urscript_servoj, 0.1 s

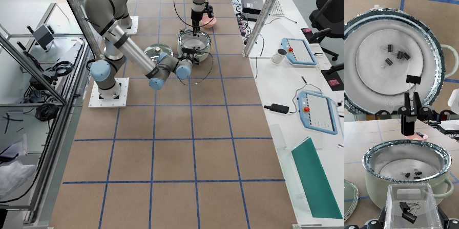R joints 68 -75 121 -120 -28 -109, 549 -188 148, 20 87 -46, 97 -22 0, 64. L joints -115 -120 -68 -82 90 -33, 584 -40 216, 0 -1 -100, 13 -99 1, 9. Camera 429 -1113 1015, 0 48 -88, 100 0 0
servoj([1.1948, -1.3115, 2.1135, -2.0930, -0.4846, -1.8964]) # right
rq_move(70) # right
servoj([-2.0030, -2.0953, -1.1877, -1.4250, 1.5714, -0.5686]) # left
rq_move(229) # left

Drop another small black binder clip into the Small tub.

rq_move(185) # right
servoj([-2.0557, -2.1392, -1.1386, -1.4338, 1.5782, -0.6633]) # left
rq_move(255) # left
